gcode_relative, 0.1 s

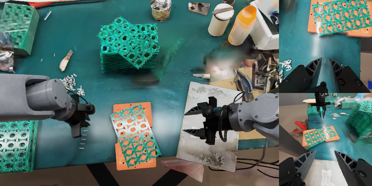R 335 -162 125, 5 73 -68, 100 -7 0, 50. L 318 171 48, 7 -24 -97, -96 -27 0, 16. Camera 101 -39 858, 40 5 -92, 12 -99 0

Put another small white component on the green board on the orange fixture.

T1 G91 G1 X0.0 Y0.0 Z0.0 A0.0 B0.0 C0.0 S49.8
T2 G91 G1 X-1.2 Y3.7 Z-1.2 A0.0 B0.0 C0.0 S16.8
